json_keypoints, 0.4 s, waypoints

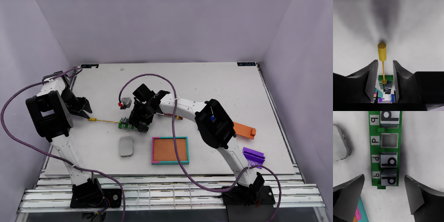R 331 137 44, 11 56 -82, 98 -20 -1, 74. L 390 411 46, 1 -7 -100, 98 -18 2, 30. Camera -172 7 881, 56 1 -83, -2 -100 -2
{"right": {"points": [318.1, 69.5, 142.9, 285.0, 146.1, 44.8, 376.7, 127.6, 44.0]}, "left": {"points": [388.2, 418.5, 165.6, 414.3, 406.0, 46.5, 365.0, 415.1, 45.3]}}

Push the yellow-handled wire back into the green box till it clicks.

{"right": {"points": [317.9, 74.1, 123.2, 285.9, 151.4, 25.3, 377.4, 132.1, 24.8]}, "left": {"points": [384.5, 414.8, 136.9, 406.9, 400.4, 17.3, 358.3, 411.1, 17.3]}}
